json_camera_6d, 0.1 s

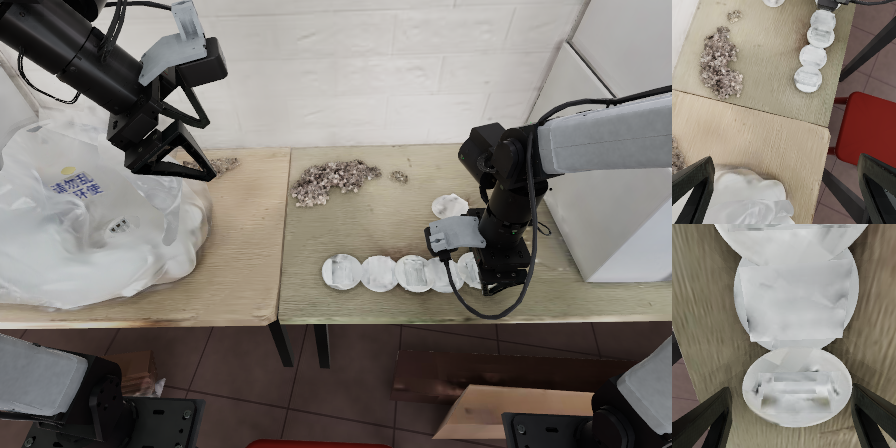R 234 71 615, 2 65 76, -3 -76 65, 80. L -157 -95 446, 53 41 74, 28 74 -61, 97. Camera 552, -2 -62 -78
{"right": {"position": [0.234, 0.071, 0.615], "rotation": [-0.999, 0.035, 0.001, -0.026, -0.761, 0.649], "gripper": 0.080}, "left": {"position": [-0.157, -0.095, 0.446], "rotation": [0.801, -0.530, -0.279, 0.276, 0.740, -0.613], "gripper": 0.097}}

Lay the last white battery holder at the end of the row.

{"right": {"position": [0.233, 0.038, 0.595], "rotation": [-0.998, -0.034, 0.055, 0.061, -0.771, 0.634], "gripper": 0.079}, "left": {"position": [-0.157, -0.095, 0.446], "rotation": [0.801, -0.529, -0.281, 0.275, 0.741, -0.612], "gripper": 0.098}}
